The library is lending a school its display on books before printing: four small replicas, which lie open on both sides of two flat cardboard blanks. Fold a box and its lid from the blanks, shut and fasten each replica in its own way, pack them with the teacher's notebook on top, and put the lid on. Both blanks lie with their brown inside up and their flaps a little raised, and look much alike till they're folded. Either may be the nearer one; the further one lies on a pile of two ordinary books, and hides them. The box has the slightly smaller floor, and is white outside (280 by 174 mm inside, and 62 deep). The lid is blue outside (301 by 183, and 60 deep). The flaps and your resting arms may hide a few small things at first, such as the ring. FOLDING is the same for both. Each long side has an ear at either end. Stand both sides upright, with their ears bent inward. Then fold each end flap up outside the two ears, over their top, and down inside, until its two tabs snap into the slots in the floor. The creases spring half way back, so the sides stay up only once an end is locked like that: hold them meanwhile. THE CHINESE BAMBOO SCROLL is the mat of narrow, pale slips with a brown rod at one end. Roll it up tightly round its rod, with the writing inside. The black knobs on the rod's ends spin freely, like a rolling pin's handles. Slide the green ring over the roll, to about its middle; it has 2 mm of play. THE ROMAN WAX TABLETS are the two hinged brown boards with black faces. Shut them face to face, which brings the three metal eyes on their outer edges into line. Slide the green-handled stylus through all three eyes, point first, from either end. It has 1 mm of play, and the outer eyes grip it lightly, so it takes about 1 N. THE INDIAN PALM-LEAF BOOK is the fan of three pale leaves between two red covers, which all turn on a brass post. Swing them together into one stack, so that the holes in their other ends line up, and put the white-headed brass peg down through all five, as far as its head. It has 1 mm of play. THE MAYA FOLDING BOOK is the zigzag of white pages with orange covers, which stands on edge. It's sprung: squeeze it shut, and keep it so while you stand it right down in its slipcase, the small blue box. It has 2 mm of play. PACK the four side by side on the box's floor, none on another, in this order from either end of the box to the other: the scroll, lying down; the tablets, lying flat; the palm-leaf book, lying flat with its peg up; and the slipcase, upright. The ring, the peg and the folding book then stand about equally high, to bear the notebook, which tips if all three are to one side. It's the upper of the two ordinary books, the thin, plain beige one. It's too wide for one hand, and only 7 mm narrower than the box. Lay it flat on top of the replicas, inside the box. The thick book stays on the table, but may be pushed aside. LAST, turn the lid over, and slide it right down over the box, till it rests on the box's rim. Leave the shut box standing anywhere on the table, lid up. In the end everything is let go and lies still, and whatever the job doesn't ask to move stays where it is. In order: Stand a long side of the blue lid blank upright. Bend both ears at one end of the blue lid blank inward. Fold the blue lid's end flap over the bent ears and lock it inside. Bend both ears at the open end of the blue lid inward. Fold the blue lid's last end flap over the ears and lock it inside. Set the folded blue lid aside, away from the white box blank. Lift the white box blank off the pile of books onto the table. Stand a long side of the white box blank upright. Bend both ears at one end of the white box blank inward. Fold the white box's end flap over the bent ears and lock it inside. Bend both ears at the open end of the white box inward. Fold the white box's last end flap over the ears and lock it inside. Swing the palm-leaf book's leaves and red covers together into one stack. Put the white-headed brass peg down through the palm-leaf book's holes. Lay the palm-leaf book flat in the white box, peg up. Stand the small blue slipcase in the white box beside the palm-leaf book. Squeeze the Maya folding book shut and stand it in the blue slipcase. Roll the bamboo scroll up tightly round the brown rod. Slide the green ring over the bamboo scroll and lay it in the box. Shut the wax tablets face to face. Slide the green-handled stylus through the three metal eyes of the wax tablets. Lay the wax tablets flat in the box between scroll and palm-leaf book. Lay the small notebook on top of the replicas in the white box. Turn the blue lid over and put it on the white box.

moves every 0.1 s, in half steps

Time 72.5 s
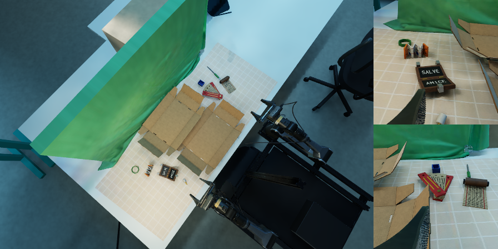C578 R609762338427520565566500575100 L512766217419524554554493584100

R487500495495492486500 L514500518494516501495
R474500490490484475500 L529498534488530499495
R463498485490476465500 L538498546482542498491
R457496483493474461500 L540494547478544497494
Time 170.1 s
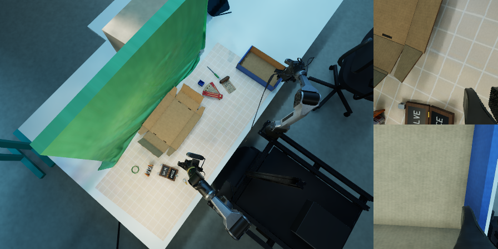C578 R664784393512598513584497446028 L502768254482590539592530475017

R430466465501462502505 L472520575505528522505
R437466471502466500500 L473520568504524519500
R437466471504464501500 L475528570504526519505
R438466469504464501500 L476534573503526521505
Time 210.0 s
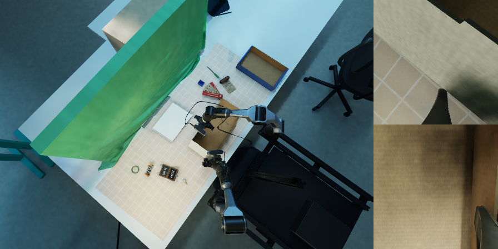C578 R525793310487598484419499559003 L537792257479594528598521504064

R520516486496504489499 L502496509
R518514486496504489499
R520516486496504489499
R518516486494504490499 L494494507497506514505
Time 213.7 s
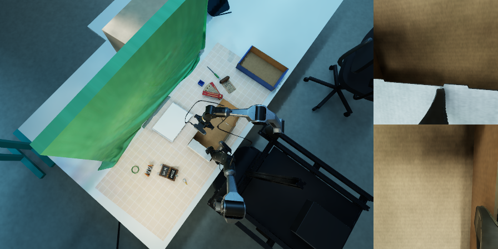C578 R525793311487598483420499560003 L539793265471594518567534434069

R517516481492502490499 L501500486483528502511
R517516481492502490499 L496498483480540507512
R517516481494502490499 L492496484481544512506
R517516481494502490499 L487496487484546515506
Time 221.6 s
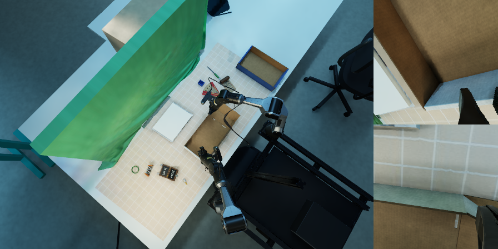C578 R541784339482598497555512582000 L522782266471588537533545417024

R504454526504516509500 L516496537511456470495
R502456517506504508500 L516496537511456470493
R501456515506500508500 L516496537511456472495
R501456515506500508500 L516498537509456471493
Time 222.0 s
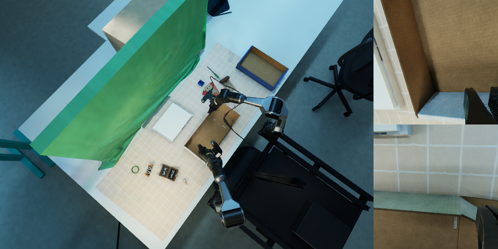C578 R541783340481598498559513580000 L524783272476590535558543431016

R501456515506500508500 L516498537509456471495
R501462513506500508500 L516504535507456471494
R500472508505500505500 L517508533505456470500
R499486504 L514514526503456470500
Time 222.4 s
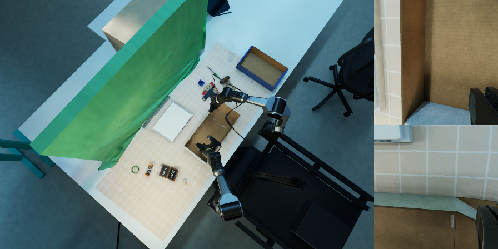C578 R541778342478598501559513580000 L525785277481593533579534448007

R500496502 L513518522501454471500
L509522514499454471493
L506524510498452473493
L504524507496452472500
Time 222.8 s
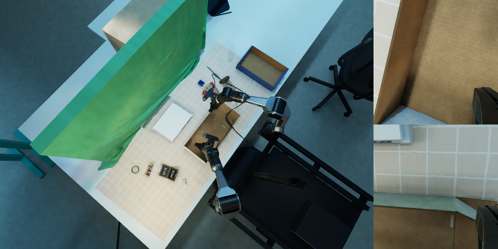C578 R541778342478597501559512580000 L527790279488595527593521469000

L501522504496452474500
L501522504496452474500
L501522502495452476500
L503524503495452476500
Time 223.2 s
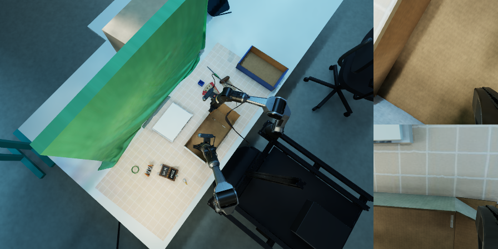C578 R541778342478597501559512580000 L527795279493598521600508494000

L503522503493452476500
L503526505496468483500
L503526505498482489500
L503522505501492496500
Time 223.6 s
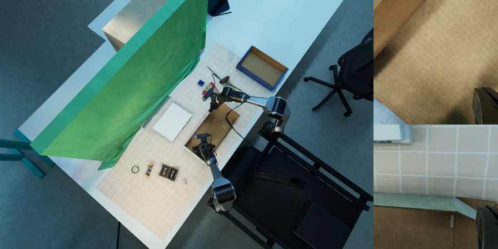C578 R541778342478597501559512580000 L527800278498599517599500511000

L501512506
L501512504
L501512502
L501514502
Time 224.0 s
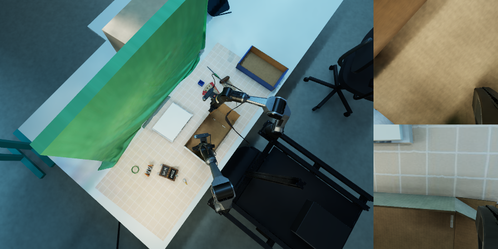C578 R541778342478597501559512580000 L527803279498598517599500512000

L501516502
L501518502
L501520502
L501520502
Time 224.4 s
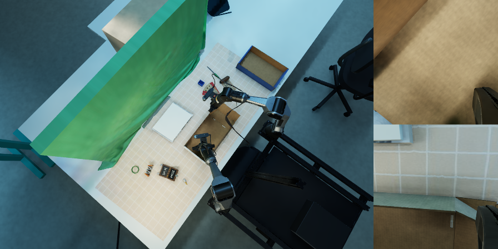C578 R541778342478597501559512580000 L527803279498598518599500512000

L502518500
L502518500
L502518500
L502518500
L502518500
L502518499
L502518499
L502518499
L502518499
L502518499
L502518499
L502518499
R502528509 L502518499
R504556519 L502518499
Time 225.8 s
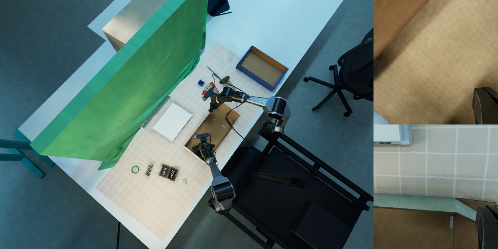C578 R541778342477597501559512580000 L527803279498598518599500512000

R506556518 L502518499
R505574512 L502518499
R503588503 L502518499
R502576499 L502520499
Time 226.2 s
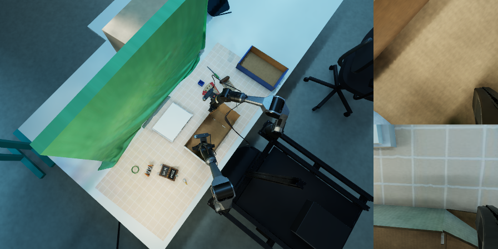C578 R542789345477597503559511580000 L527803279498598518599500512000

R521552482 L502518499
R539528466 L502518499
R547514450 L502518499
R543506440 L502518499
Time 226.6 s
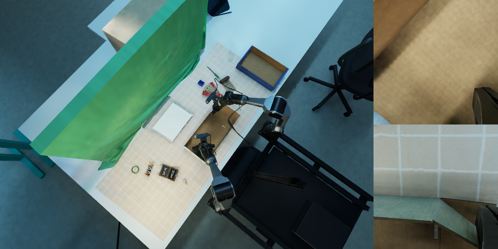C578 R548793342478598503559511580000 L527803279498598518599500512000

R529504429 L502518499
R521506423 L502518499
R531474440 L502520499
R549440460 L502518499
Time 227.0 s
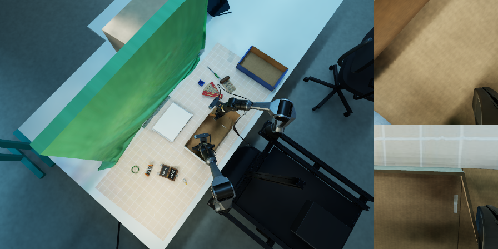C578 R552790332476597502559513580000 L527803279498598518599500512000

R567446462 L502518499
R581472456 L502518499
R580500451498498493500 L502518499
R576508448497498495500 L502518499
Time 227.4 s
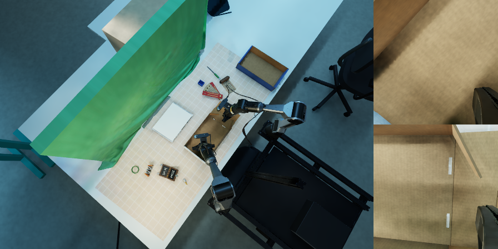C578 R563784327477597502559513580000 L527803279498598518599500512000

R574508448 L502518499
R569506451 L502518499
R569508451 L502518499
R572510449 L502518499
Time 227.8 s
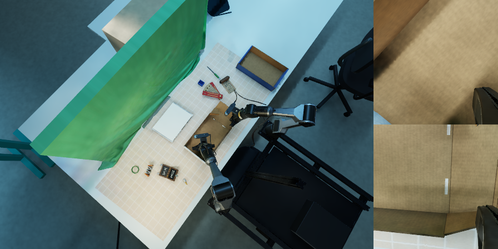C578 R575783319477597501559513580000 L527803279498598518599500512000

R569510453 L502518499
R552538463 L502518499
R537566474 L502518499
R523572483 L502518499
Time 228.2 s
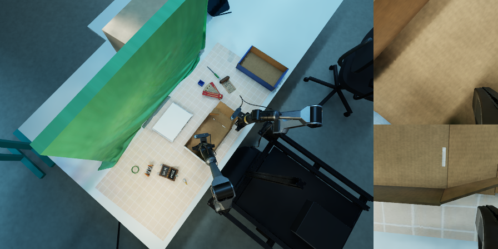C578 R583789314476597501559513580000 L527803279498598518599500512000

R493548504 L502518499
R468526523 L502518499
R450514529 L502518499
R437506530 L502518499
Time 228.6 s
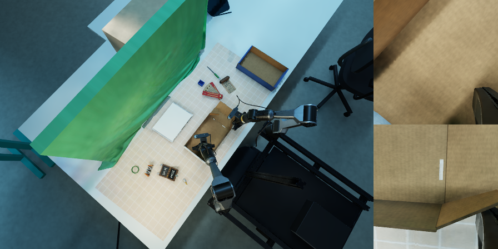C578 R578793317477597502558512580000 L527803279498598518599500512000

R431506514 L502518499
R430506502 L502518499
R456464514 L502518499
R485422529 L502518499
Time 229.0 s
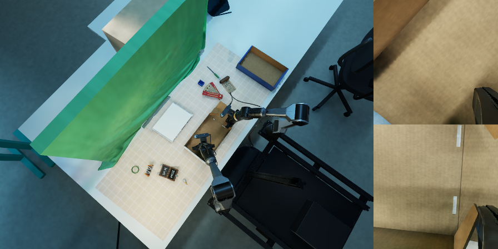C578 R567789321475597503558513580000 L527803279498598518599500512000

R514426543496484499500 L502518499
R533448549497468503500 L502518499
R537470550497456512500 L502518499
R536476548498452516500 L502518499
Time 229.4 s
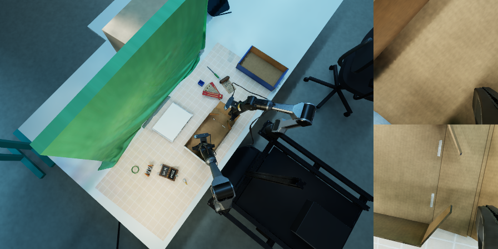C578 R571779331471596499545515588000 L527803279498598518599500512000

R537480544502452519500 L502518499
R537482542505452522500 L502518499
R539492544507454522500 L502518499
R539500544509454523500 L502518499
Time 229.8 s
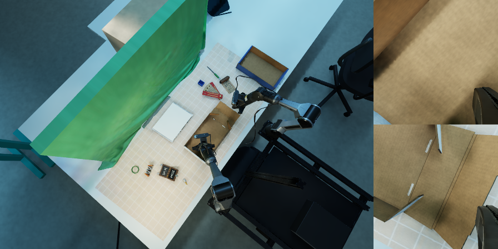C578 R576776340462592495524515596000 L527803279498598518599500512000

R535526535503452521500 L502518499
R529546525499450520500 L502518499
R518564510493450519500 L502518499
R511572496491450519500 L502518499
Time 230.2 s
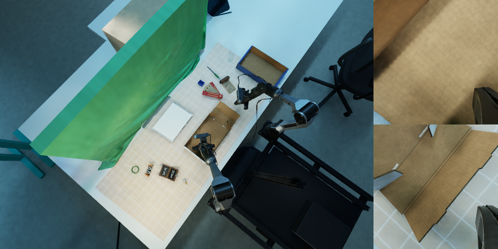C578 R582782348453587486494513599000 L527803279498598518599500512000

R501570486491454520500 L502518499
R496560481491460520500 L502518499
R494548480491468519500 L502518499
R490528473493480513500 L502518499
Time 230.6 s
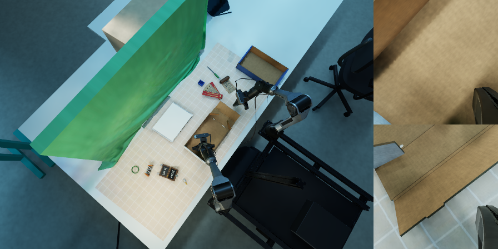C578 R582790347449583475473512596000 L527803279498598518599500512000

R487516468492490506500 L502518499
R488508466491496502500 L502518499
R491508471492498500500 L502518499
R490508473494500501500 L502518499
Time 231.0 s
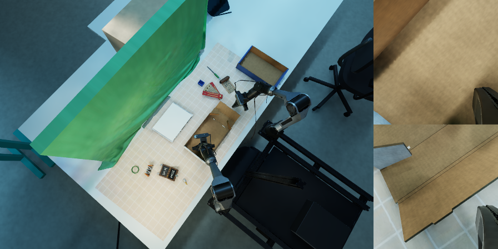C578 R580791345448581472469512594000 L527803279498598518599500512000

R488508474494502501500 L502518499
R486506472494502501500 L502518499
R486504472494502501500 L502518499
R491504477494502501500 L502518499
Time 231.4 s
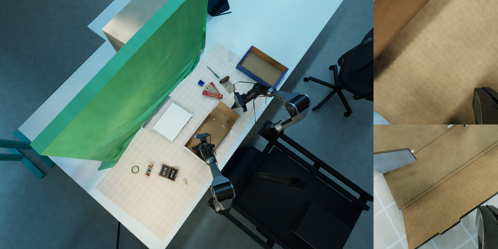C578 R579791343448581472468512594000 L527803279498598518599500512000

R494502482 L502518499
R495502485 L502518499
R495502485 L502518499
R496502483 L502518499
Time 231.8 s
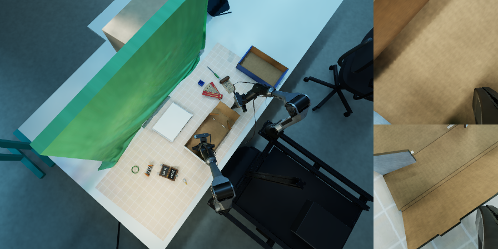C578 R579792343448581472469512594000 L527803279498598518599500512000

R496502483 L502518499
R497502487 L502518499
R500500492 L502518499
R501500496 L502518499
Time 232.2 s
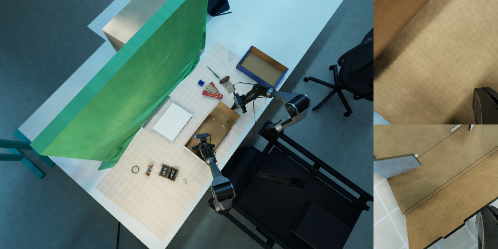C578 R578792341448580471470514594000 L527803279498598518599500512000

L502518499
L502518499
L502518499
L502518499
L502518499
R491482487 L502518499
R481462475 L502518499
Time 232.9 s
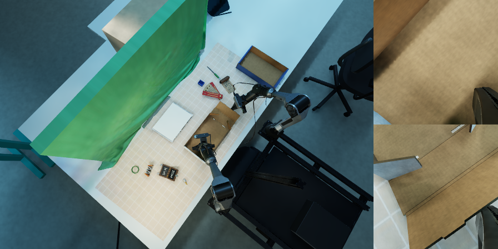C578 R578791341448580471470514594000 L527803279498598518599500512000

R473450465 L502518499
R470448462 L502518499
R498472500 L502518499
R526492537 L502518499
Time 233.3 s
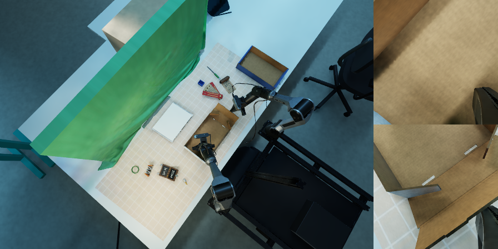C578 R575784335447579470471517594000 L527803279498598518599500512000

R532504547 L502518499
R513518542506506491500 L502518499
R491532531507514481500 L502518499
R478542530506524475500 L502518499
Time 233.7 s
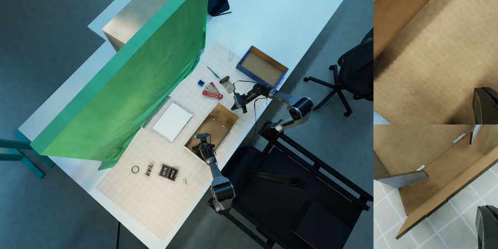C578 R577786340450582472476517595000 L527803279498598518599500512000

R474546531508530475500 L502518499
R473554518508522483500 L502518499
R472560504506512491500 L502518499
R474568490505504495500 L502518499
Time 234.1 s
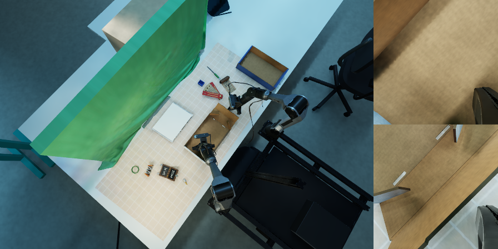C578 R572794340455587479488517598000 L527803279498598518599500512000

R476572482 L502518499
R473548477 L502518499
R471526475 L502518499
R472504473501506496500 L502518499
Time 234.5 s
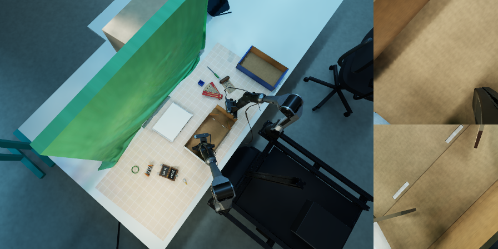C578 R568800336455587480489516598000 L527803279498598518599500512000

R474494473498512491500 L502518499
R472482464491520486500 L504518499
R469472458488524483500 L505518497
R469466456486530482500 L505518497
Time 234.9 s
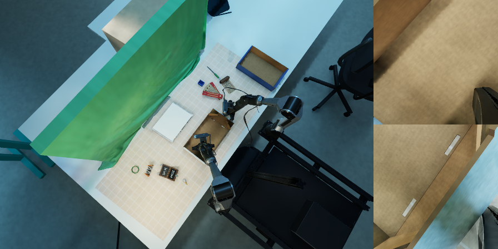C578 R565798332460590483504520598000 L526803280497598519599500513000

R475466459484536482500 L505516497
R479468474483540484500 L505516497
R478468478483540486500 L505516497
R479466485481538491514 L505518497
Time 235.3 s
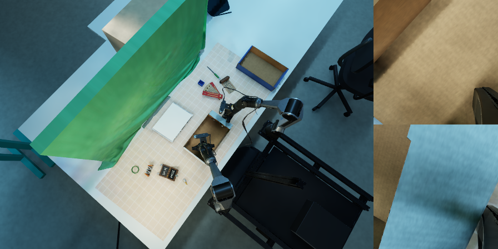C578 R562794326465592481529529591002 L526803280497598519599500513000

R480464489479538495506 L505518497
R484458498482536500508 L505516497
R487456503483534502500 L505516497
R486456507486524505520 L505516497
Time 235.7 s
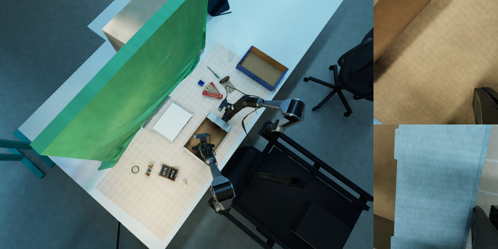C578 R562790324465591478547538580014 L526803280497598519599500513000

R484458508490512508517 L505516497
R479472503496504509525 L505516497
R474488496500502508517 L505516497
R473502492508502502518 L505516497
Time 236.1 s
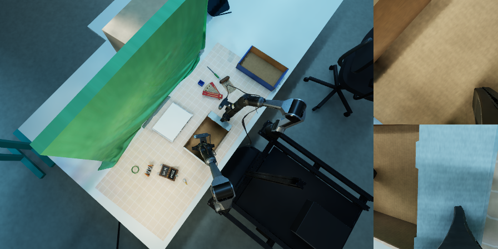C578 R560787323462589475549542576044 L526803280497598519599500513000

R470510489513502497511 L505516497
R472520489526506488500 L505516497
R475530494534508479500 L505516497
R479534501541510475489 L505518497
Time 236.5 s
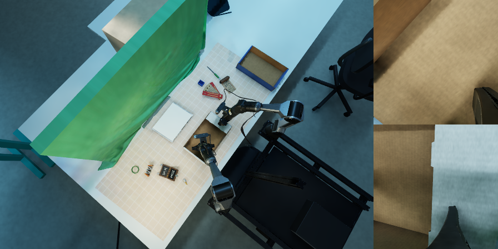C578 R557789319469594486554530579050 L526803280497598519599500513000

R484534506541510475489 L505518497
R487526511533508483493 L505516497
R492528517526506486484 L505516497
R495530519522504487484 L505516497
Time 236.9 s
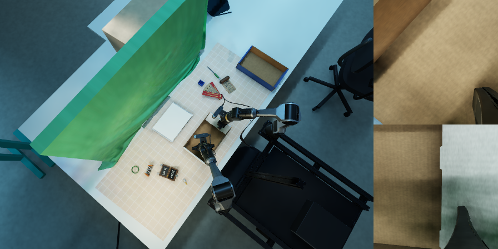C578 R556792318478598502560512579032 L526803280497598519599500513000

R497532520522502487490 L505518497
R500528518517502488500 L505516497
R501522521514502491484 L505516495
R505518524512500493484 L505516495
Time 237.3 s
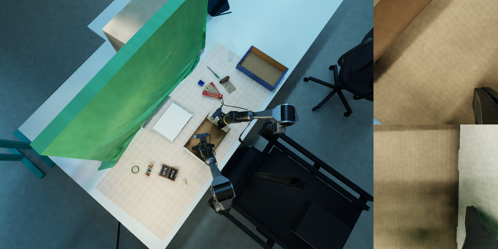C578 R557795319483598510561503579016 L526803280497598520599500513000

R505516524510500494491 L505518495
R502514517505498495500 L505518495
R500512516505498497500 L505518495
R500512516505498497488 L506516493
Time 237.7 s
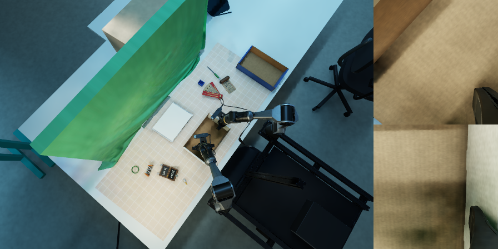C578 R557795319484598511561501579012 L526803280497598520599500513000

R500512516505498497488 L506516493
R501512515505500497491 L506518493
R499512512503500497493 L506518493
R499510512502500499493 L506516493
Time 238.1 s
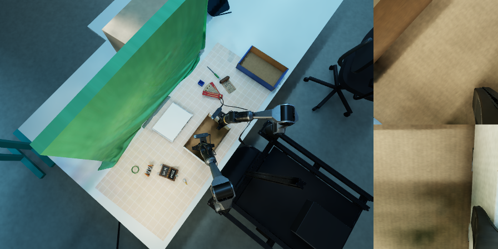C578 R557795320484598511561500579009 L526803280497598520599500513000

R499510512502500499493 L506516493
R499512512 L506518493
R499512512 L506518493
R500510510 L506516493
R500510510 L506516493
R500510510 L506518493
R500510510 L506518493
R500510510 L506516493
R500510510 L506518493
R500510510 L506518493
R500510510 L506518493
R500510510 L506516493
R500510510 L506516493
R500510510 L506518493
R500510510502500499521 L506488493
R500510510502500499521 L506456493
R500508510502500499515 L506448493
R494458501 L505416495
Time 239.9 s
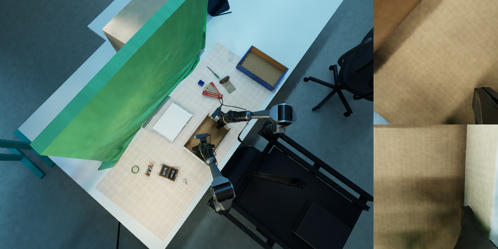C578 R558798322488598513561497579028 L527802278499599516599499513000

R493418496 L501384504
R491390512502498519500 L488360489513498505500
R492378525503498532500 L477354466520496509500
R489406545502498535512 L463388442514492510514
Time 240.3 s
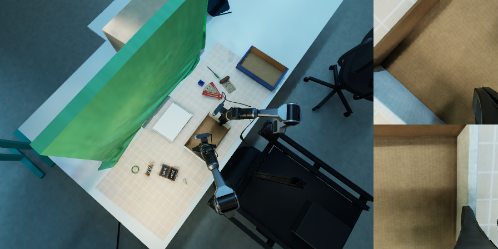C578 R557784326479597515561501579030 L525784277497597522599500515002

R490434557503498532512 L454426425502488509506
R492456566504496528506 L453456415492488506500
R494470542503496521500 L468468437493492504500
R492474543506496520522 L468472437493492504509
